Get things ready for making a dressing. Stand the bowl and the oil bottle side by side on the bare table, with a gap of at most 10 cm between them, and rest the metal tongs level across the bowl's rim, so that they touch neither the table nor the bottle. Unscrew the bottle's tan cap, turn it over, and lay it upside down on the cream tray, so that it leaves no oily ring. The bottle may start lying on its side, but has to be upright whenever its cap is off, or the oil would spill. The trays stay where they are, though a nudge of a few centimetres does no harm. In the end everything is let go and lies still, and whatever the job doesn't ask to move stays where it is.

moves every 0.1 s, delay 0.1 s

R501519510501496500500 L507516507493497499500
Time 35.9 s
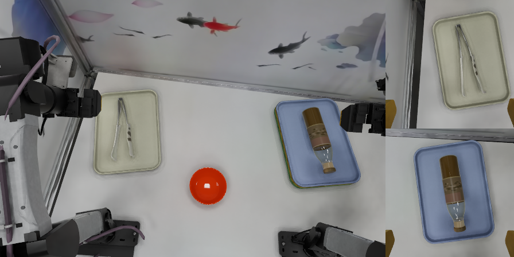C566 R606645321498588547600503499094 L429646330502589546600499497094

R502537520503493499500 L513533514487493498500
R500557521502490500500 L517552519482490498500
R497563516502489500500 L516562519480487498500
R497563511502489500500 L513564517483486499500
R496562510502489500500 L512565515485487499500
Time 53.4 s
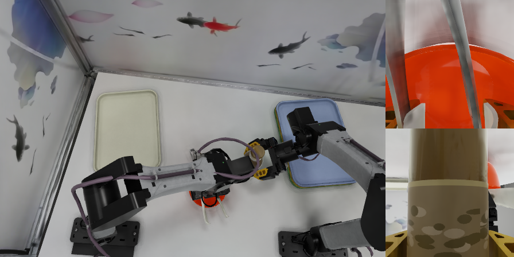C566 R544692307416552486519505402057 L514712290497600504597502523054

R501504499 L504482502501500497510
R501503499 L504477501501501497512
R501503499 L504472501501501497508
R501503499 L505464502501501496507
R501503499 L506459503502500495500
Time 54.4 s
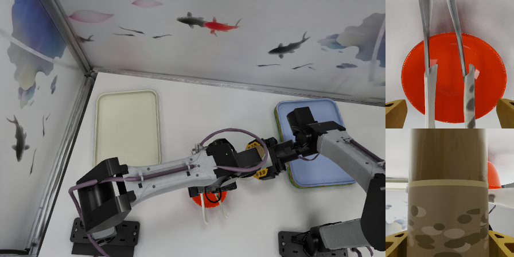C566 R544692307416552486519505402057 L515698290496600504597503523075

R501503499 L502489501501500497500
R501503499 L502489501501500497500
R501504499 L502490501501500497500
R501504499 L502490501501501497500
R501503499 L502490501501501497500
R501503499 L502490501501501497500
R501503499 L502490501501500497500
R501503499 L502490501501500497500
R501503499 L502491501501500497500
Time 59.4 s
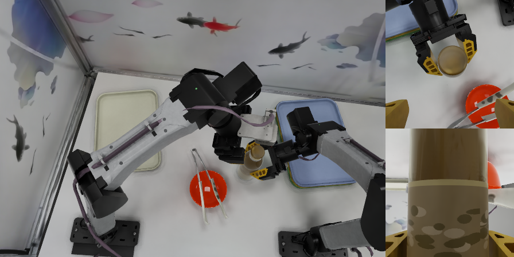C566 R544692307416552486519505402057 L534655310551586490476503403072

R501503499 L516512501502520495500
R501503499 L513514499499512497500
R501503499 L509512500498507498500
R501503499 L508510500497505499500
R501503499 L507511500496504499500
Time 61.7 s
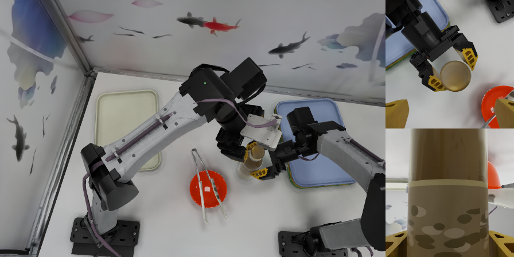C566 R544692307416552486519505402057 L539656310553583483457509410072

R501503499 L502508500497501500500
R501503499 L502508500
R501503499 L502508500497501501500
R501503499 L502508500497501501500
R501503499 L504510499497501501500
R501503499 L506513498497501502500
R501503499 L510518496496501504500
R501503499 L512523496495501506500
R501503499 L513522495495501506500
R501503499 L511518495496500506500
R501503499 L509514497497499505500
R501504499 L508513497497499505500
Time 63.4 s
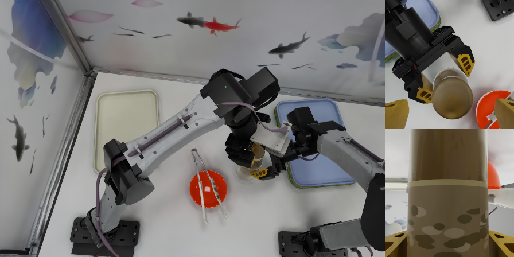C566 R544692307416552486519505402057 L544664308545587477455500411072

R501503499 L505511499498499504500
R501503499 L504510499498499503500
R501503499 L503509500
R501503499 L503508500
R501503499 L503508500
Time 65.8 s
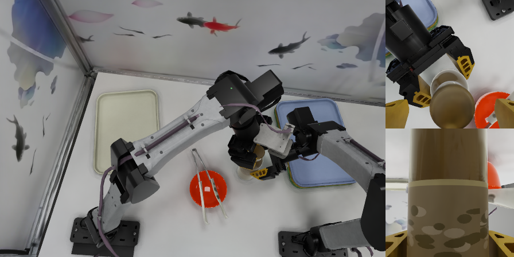C566 R544692307416552486519505402057 L545666307542587476456497410072

R501503499 L500502500
R501503499
R501503499
R501503499 L500500500500500500460
R501503499 L500500500500500500460
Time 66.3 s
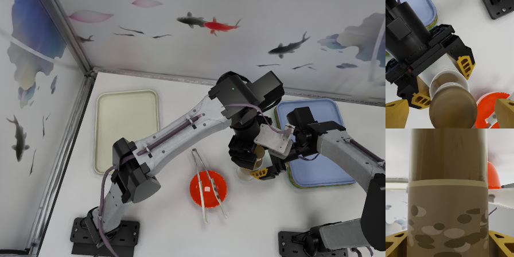C566 R544692307416552486519505402057 L545667307542588476456496410061

R501503499 L500500500500500500460
R501503499 L500500501501500500464
R501503499 L500500501501500500465
R501503499 L500500501501500500465
R501503499 L500500501501495500490
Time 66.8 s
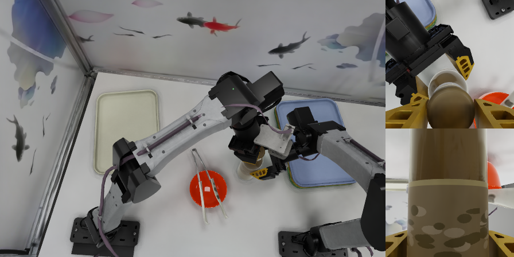C566 R544692307416552486519504402057 L545667307541588476456496410036

R501503499 L500500501501489500490
R501503499 L499500501500478501490
R501503499 L499500502500468501490
R501503499 L498500503500462502490
R500503499 L497499503499458503490
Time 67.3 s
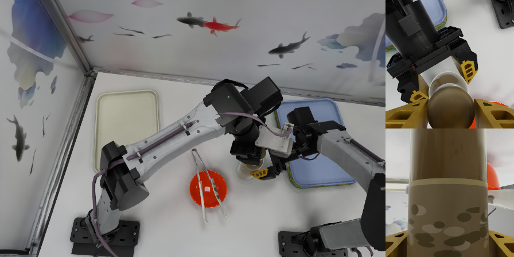C566 R544693307416553486520505402057 L546667307547587485474497403036

R500503499 L496499504499457503490
R500503499 L495499505499456502490
R500503499 L494498505500455501490
R500503499 L493498505500455501490
R500502499 L493498505500455501490
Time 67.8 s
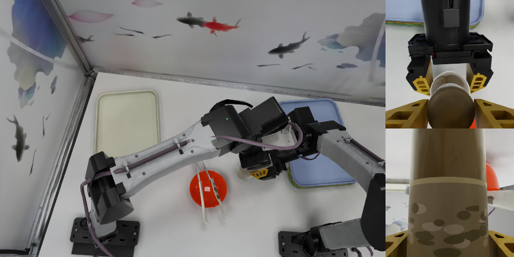C566 R544693307417553486520505402057 L546667307547588509524498403036

R500502499 L492498505500455500490
R500502499 L493497505500455500490
R500502499 L493497505500455499490
R501503500 L495496506501455499490
R501502500 L495496506502456498490
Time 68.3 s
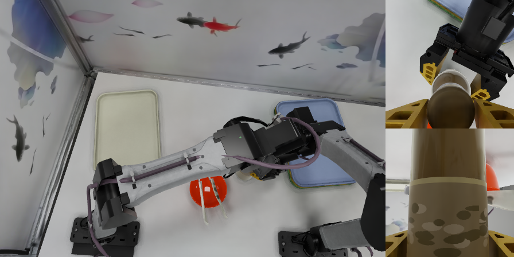C566 R544693307417553485521505402057 L546667306534589531569498428036

R501502500 L495495506502456498490
R501502500 L495495506503456498490
R501502500 L496490506504464495490
R501502500 L497483506505472492490
R501502500 L497474506506482489490
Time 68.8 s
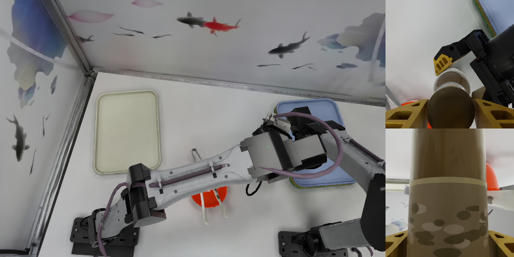C566 R544693307417553485521505402057 L546666305515588544595499469036

R501502500 L497468506507489487490
R501502500 L496471506507494490490
R501502500 L494470505507496491490
R501502500 L492473503506498494490
R502502499 L491476502505498495490
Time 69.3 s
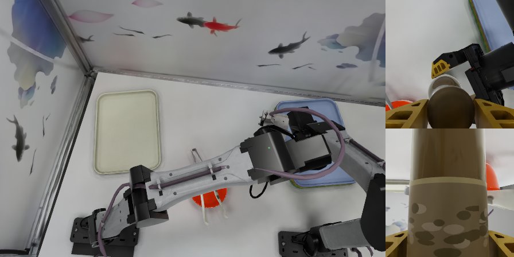C566 R544693307417554485520504402057 L547662306518586548597491479036

R502502499 L491480502504498497490
R502502499 L492481503504499497490
R501502499 L492481503504499497490
R501502499 L492481503504499497490
R502502499 L492481503504499497490
R502502499 L492481503504499497490
R501502499 L492481503504499497490
R501502499 L492481503504499497490
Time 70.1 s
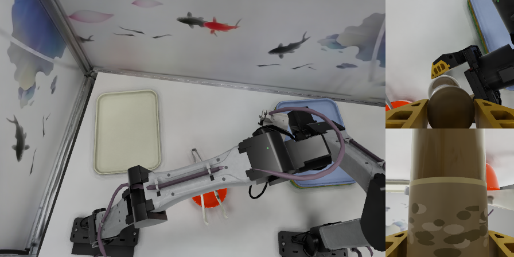C566 R544693307417554485520504402057 L547661306519585549597490480036

R501502499 L493483502504499497490
R502502499 L494488502503499498490
R502502499 L497496501
R501502499 L500502501
R501502499 L500504500
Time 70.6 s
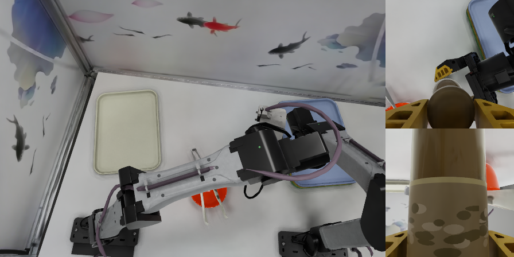C566 R544693307417554485520504402057 L545656307521583552597487480036

R502502499 L501504500
R502502499 L501503500
R501502499 L501502500
R501502499
R502502499
R502502499
R501502499 L501502500
R501502499
R502502499
R502502499
R501502499499501500536
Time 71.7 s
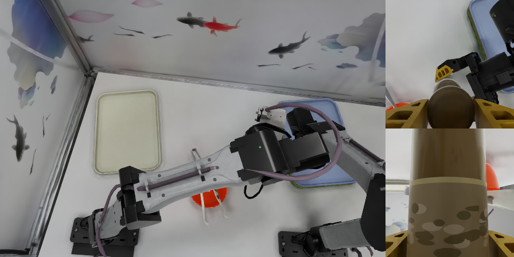C566 R544693307417554485520504402057 L545656307521583552597488480036

R501502499499501500536
R501501499499501501528
R497493501500500505500
R495490501500500507500
R495488502501500508500
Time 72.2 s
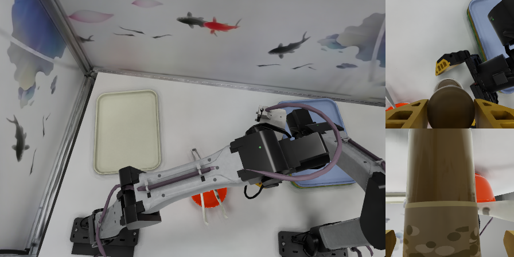C566 R546697306421559484520501402091 L545656307521582552597488480036

R494487503501500508500
R497484503501500508500 L498499505501501499490
R500481504501501509500 L495497509502502498490
R507473508503500509500 L486489516505504495490
R514466513505500509500 L478478522508506491490
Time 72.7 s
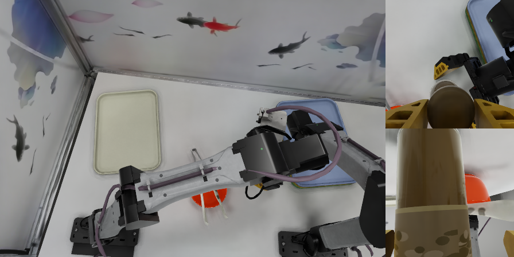C566 R547697304422559481520496402091 L546659307523582553597486479036

R521458520509500510500 L468471525511507489490
R525455523511499510500 L463472523512509490490
R525455528517498510500 L461477515513511491490
R524457533523497510500 L461482510513513492490
R518457542532495510500 L459483505515514491490
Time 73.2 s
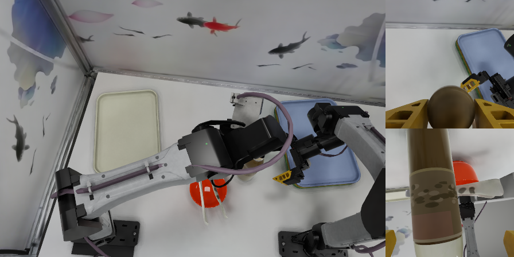C566 R558685307421558480519493402091 L536649317543564564590469470036

R512458550539494510500 L458483502516515490490
R498454554543493512500 L455483498519515489490
R487451554543493513500 L455484496521516488490
R471446551541493517500 L456486493523516488490
R457441544536492520500 L458488491525515488490
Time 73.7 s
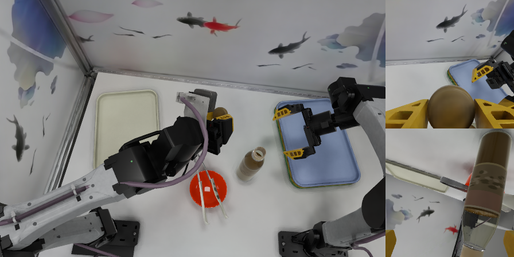C566 R563674325421562501527536411091 L517640321563531571576457451036

R443437530531489524500 L462489488526514488490
R438435521526488525500 L464491486527513489490
R435434507521487526500 L466492485527512491490
R435432498519485526500 L467493483528511492490
R436433485517484525500 L470494482526510494490
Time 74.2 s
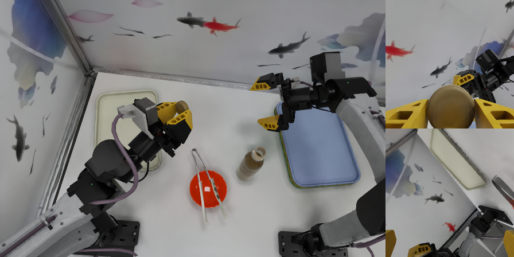C566 R542660341412546514529575440091 L496632321569483570561460431036

R438433475516482523500 L472496481524509496490
R440436464514482521500 L485499485518509499490
R443441458513482520500 L497502490512509500490
R447445454512484519500 L508506496505509502490
R450449452510485518500 L512509502501507504490
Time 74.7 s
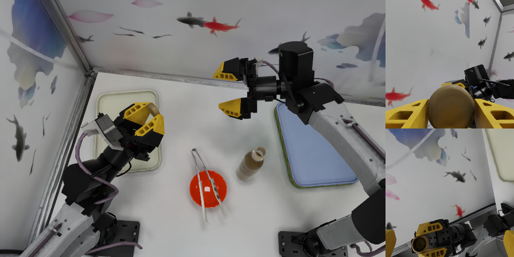C566 R514642339403521508518594471091 L484625316566453558554477419036

R460458455506489514500 L511510504498505504490
R468465460504492510500 L508506502499503504490
R483474471502494506500 L505503499500503503490
R492477478502495505500 L504503499501503503490
R500479484503496504500 L505503500500503503490
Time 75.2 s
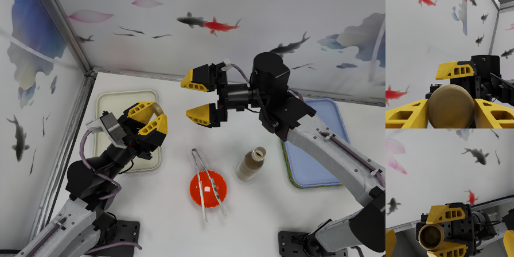C566 R497633328400509500508597479091 L485627317568454557552476418036

R502480485504495504500 L505503499500503503490
R504480485504495504500 L505503499500503503490
R504480484504494504500 L504503500500502503490
R504480484505494504500 L504503500500502503490
R504480483505493504500 L504503500500503503490
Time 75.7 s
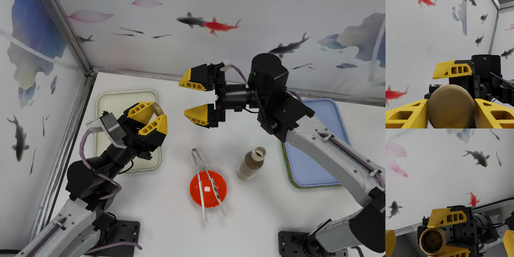C566 R496633328400509503508597478091 L485627317568454557552477418036

R504480483505493504500 L505504500500503503490
R504480483505493504500 L505503500500503503490
R505480483505493504500 L505503499500503503490
R505480483505493504500 L504503499501503503490
R504480483505493504500 L504503499501502503490
R505480483505493504500 L505503499500503503490
R505480483505493504500 L505503500500503503490
R504480483505493504500 L504503500500502503490
R504480483505493504500 L504503500500502503490
R505480483505493504500 L504503500500502503490
R505480483505493504500 L504504500500502503490
R504480483505493504500 L504504500500502503490
R504480483505493504500 L504504501500502503490
R505480483505493504500 L505504501500503503490
R505480483505493504500 L505504500500503503490
R504480483505493504500 L504503500500502503490
R504480483505493504500 L504503499500502503490
R505480483505493504500 L504503500500502503490
R505480483505493504500 L504504501500502503490
R502479482505493504500 L505504500500503503490
R500479481505493504500 L504504500500502503490
R493477477505493504500 L504503500500502503490
R488475475505493505500 L504503500500502503490
R485474475505494505500 L504504500500502503490
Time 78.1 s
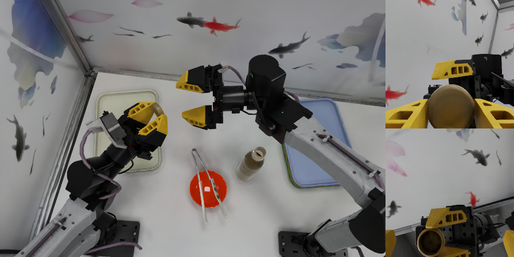C566 R494633326400509502509597478091 L486627317568454556552477418036

R486473478505494505500 L504504500500502503490
R490472482505495505500 L505504500500502503490
R491472485506495505500 L505504500500503503490
R492475486505495505500 L505504500500503503490
R493477486505495505500 L505504500500503503490
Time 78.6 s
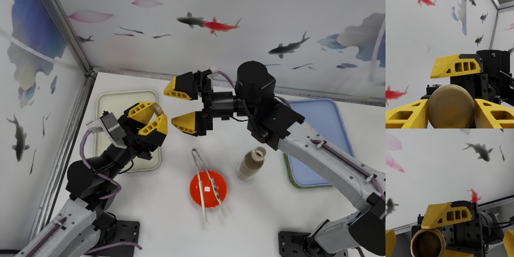C566 R488632322400509501509597478091 L486627317568454556552477418036

R493479486504495504500 L504503500500502503490
R493478486505494505500 L504503499500502503490
R494477486505494505500 L504503500500502503490
R496477487505494505500 L504503500500502503490
R497476488505494505500 L504504500500502503490
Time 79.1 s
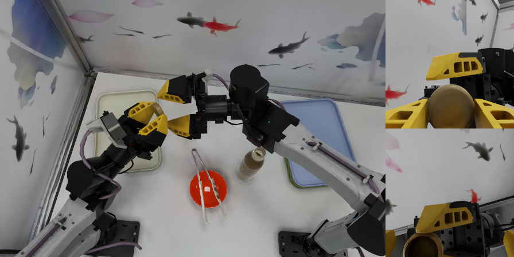C566 R485632320400510502509597478091 L486627317568454557552477418036

R499476489505494505500 L505504500500503503490
R500476489505494505500 L505504500500503503490
R500477489504494505500 L504503500500502503490
R500477489504493505500 L504503500500502503490
R500477489504493505500 L504503500500502503490
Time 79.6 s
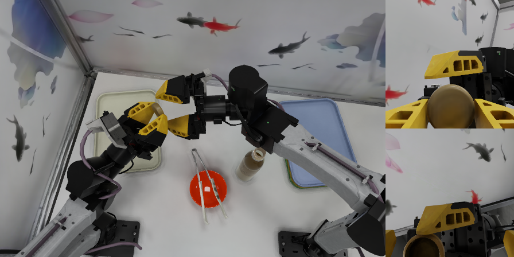C566 R484632320401510503509597478091 L486627317568454557552477418036

R500477489505493505500 L504504500500502503490
R501477489505493505500 L504503500500502503490
R501477488505493505500 L505504500500503503490
R501477488505493505500 L505504500500503503490
R501477489505493505500 L504504500500502503490
R501477488505493505500 L504503500500502503490
R501477488505493505500 L504503500500502503490
R501477489505493505500 L504504500500502503490
R501477488505493505500 L504504500500502503490
R501477488505493505500 L505504500500502503490
R501477488505493505500 L505504500500503503490
R501477488505493505500 L505504500500503503490
R501477489505493505500 L505503500500503503490
R501480489504494504500 L504503500500502503490
R501487490503494503500 L504502499501502503490
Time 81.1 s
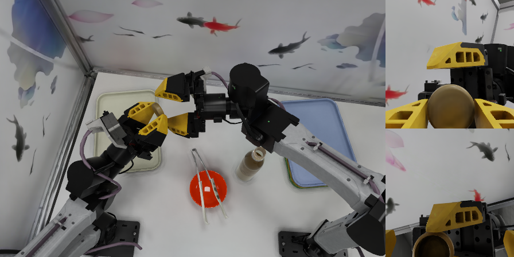C566 R484629320400508502507598480091 L486627317568454557552477418036

R501490490503495503500 L504503500500502502490
R501490491503495503500 L504503500500502503490
R501491491503495502500 L504503500500502503490
R502492491502495502500 L504503499500503503490
R501492491502495502500 L505504500500503503490
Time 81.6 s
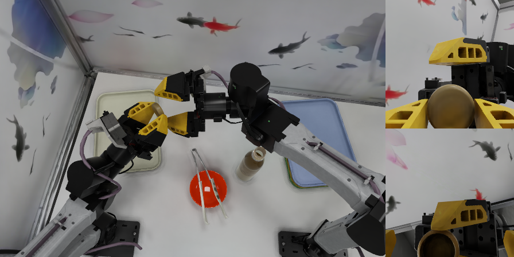C566 R484628320400507502507598480091 L486627317568454557552477418036

R502491490502495502500 L505504500500503503490
R501490490502495502500 L504503500500502503490
R501489488502495502500 L504502499500502503490
R501487487502495502500 L504503500500502503490
R502486487502495502500 L504503500500502503490
R503485488502496502500 L504503500500502503490
R503485489503496502500 L504503500500503503490
R503485490503496503500 L505504500500503503490
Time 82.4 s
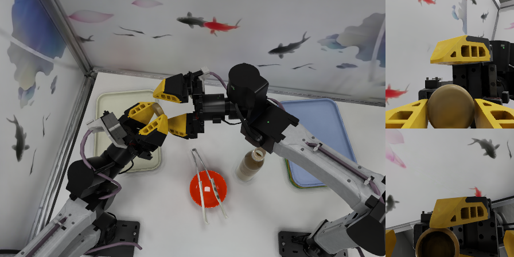C566 R483629318400508501508598480091 L486627317569455557552476418036

R504484490503496503500 L505503500500503503490
R504484491503496503500 L505503500501502503490
R504484491503496503500 L504502500501502502490
R504485491503496503500 L504502499501502502490
R504485491503496503500 L504503499500502503490
R504486491503496503500 L504503499500503503490
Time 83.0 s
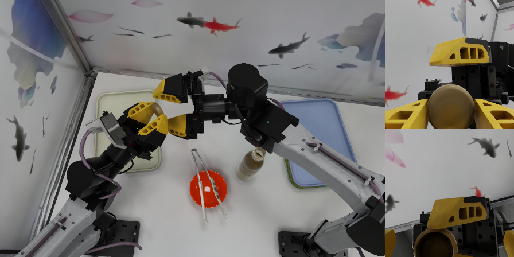C566 R483628318400508501508598480091 L485627317568454556552477418036

R504486491503496503500 L505504500500503503490
R504486491503496503500 L505504500500503503490
R504486491503496503500 L504503500500502503490
R504486491503496503500 L504503500500502503490
R504486491503497503500 L504503500500502503490
R504487493503497503500 L504503500500502503490
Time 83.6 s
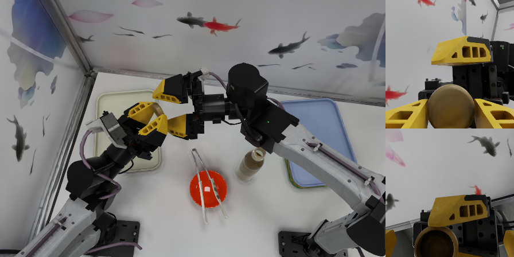C566 R483628318400508499508598480092 L486627317568454556552477418036

R503488494503498502500 L504504500500502503490
R502490495502499502500 L505504500500502503490
R502492496 L505504501500502503490
R502493497 L505504500500503503490
R502494497 L505503500500503503490
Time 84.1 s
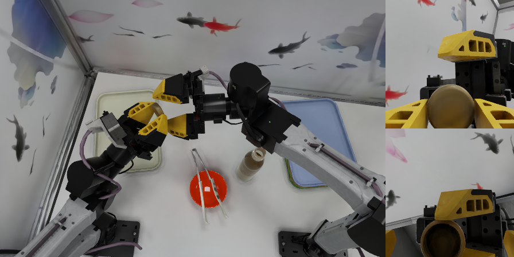C566 R483627317400506498507598481092 L486627317568454556552477418036

R502493497 L504503499500503503490
R502493497 L504503499500502503490
R502493497 L504503500500502503490
R502493497 L504504501500502503490
R502493497 L504504500500502503490
R502494497 L504503500500502503490
R502495497 L504503500500502503490
R501498498 L505504500500503503490
L505504500500503503490
L504503500500502503490
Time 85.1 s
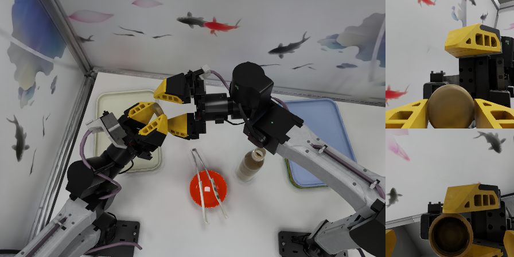C566 R484625316400505498506598482092 L486627317568454557552477418036

L504503500500502503490
R500501499501499500460 L504503500500502503490
R500501499500499500460 L504503500500502503490
R500501500500500500460 L504503500500502503490
R500501500500500500460 L505504500500502503490
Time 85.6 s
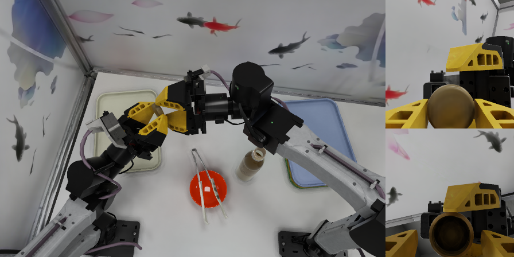C566 R484625316400505497506598482047 L486627317568454557552477418036

R500501500500500499460 L505504501500503503490
R500501501501500500466 L505505501499503503490
R500500501501500500466 L505504500500503503490
R500500501501500500466 L505504500500502503490
L504504500500502503540
L504504500500502503540
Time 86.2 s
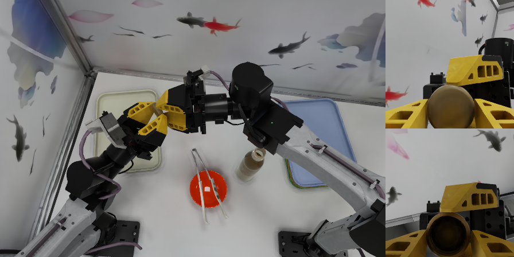C566 R484625316400505497506598482036 L485626317568453556552477418040

L505504500500503503540
L505504500500503503512
L504504500500503503507
L504504500500502503500
L505504500500503503500
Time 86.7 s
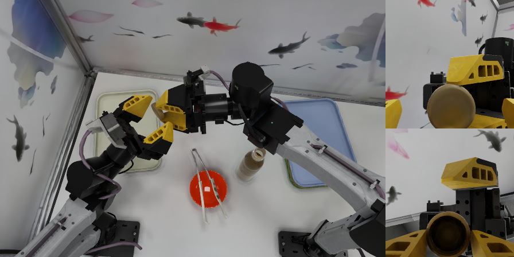C566 R484625316400505497506598483036 L485626317568453556552477418085

L505504500500503503500
R500502501 L504504500500502503500
R506502505 L501503497500503503500
R512502509 L498503495500502503500
R511512510503499496490 L491505491499503503500
R511522513507498492490 L482503485500503503500
R501536509515496487490 L478496478501503502500
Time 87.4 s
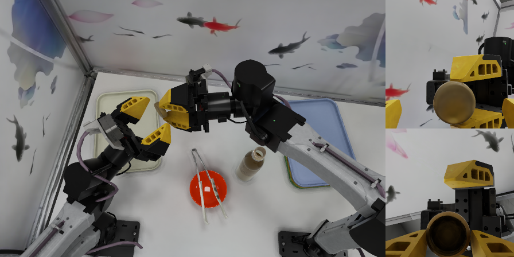C566 R486626317400508496509598483036 L483627316568455558553476419085

R491544507522494484490 L479491473500505503500
R482559508526493481490 L486486474500506503500
R478569511529493479490 L492481474501507503500
R476573509531492477490 L500483481501508503500
R477572510533492477490 L503484485503506502500
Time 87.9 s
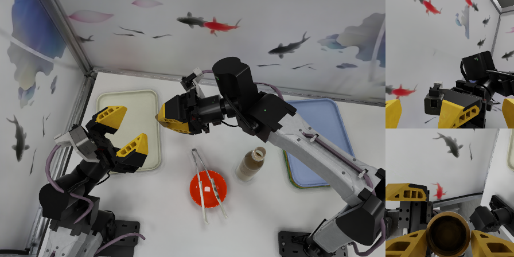C566 R483643317406534491534594505036 L473624309567455559554476420085

R478571512534492477490 L505491491501505502500
R479572513533493475490 L504492493502504502500
R481575513532493474490 L503491493502503502500
R482576513532494473490 L503491493502503503500
R484577513532494472490 L503491493503503503500
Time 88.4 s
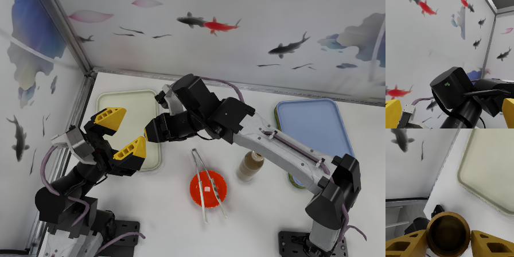C566 R474666317422562497555571543036 L473623307568455557552475418085

R486577513531494471490 L503490493503503502500
R487577514531495471490 L502490494503503502500
R489577515531495471490 L502490494503502502500
R492576514529496472490 L502491494503502502500
R494574513527497472490 L502491495503502502500
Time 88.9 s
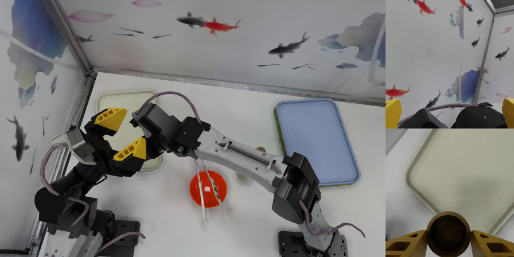C566 R465691317444581515564532570036 L473623307569455556551475418085

R500566513520499478490 L502491495503502502500
R504559512515500484490 L502491495503502503500
R507548511509502490490 L502492495502502503500
R511544508505503492490 L502492495502502502500
R515545503502503491490 L502491495503502502500
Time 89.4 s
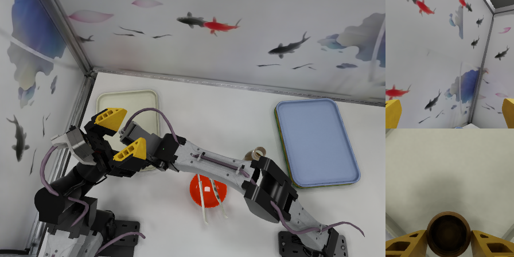C566 R460706320455584531564506576036 L473623307569455556551476417085

R516545500500502490490 L502491495502502502500
R515541499499502490490 L502491495502502502500
R514537499499502491490 L502491495503502502500
R513535499499502492490 L502491495503502502500
R513533499499503492490 L502491495502501502500
